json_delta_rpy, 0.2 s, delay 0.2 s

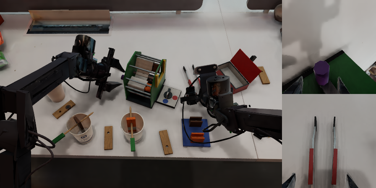R 506 -152 32, 81 17 -56, 21 -98 -1, 55. L 536 120 50, 36 -59 -73, 74 -29 60, 39. Camera 8 8 711, 57 5 -82, 4 -100 -4

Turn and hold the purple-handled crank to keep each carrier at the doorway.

{"right": {"position": {"x": 1.3, "y": 0.2, "z": -5.3}}, "left": {"position": {"x": 1.4, "y": -3.5, "z": -4.1}, "grip": 0.45}}
